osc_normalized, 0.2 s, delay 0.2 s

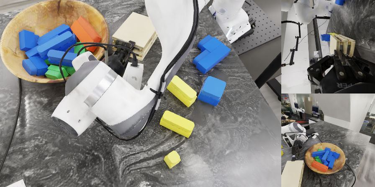R 446 65 101, -75 -59 -29, 22 18 -96, 12. Camera 631 489 685, -21 -40 -89, -89 46 0

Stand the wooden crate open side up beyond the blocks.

[0.034, 0.042, 0.129, 0.174, -0.103, 0.062, 1.00]
